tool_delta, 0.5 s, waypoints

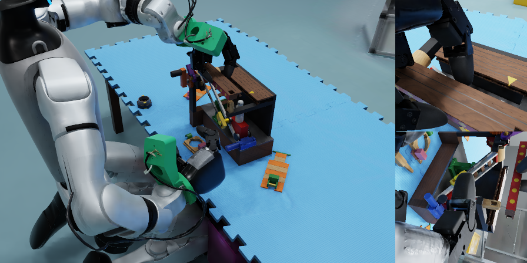R -23 513 630, -33 8 94, 84 -43 33, 51, tips 3 54 128, 0 115 121, -42 46 51. L 45 449 767, 18 92 -35, -89 0 -46, 31, tips -5 -69 129, -7 -109 124, -46 -48 60. Camera 655, 0 62 79, 100 0 0

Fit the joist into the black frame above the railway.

R500500500500500500506i500499500m500500500 L498500505501502501469t500500500i500500500
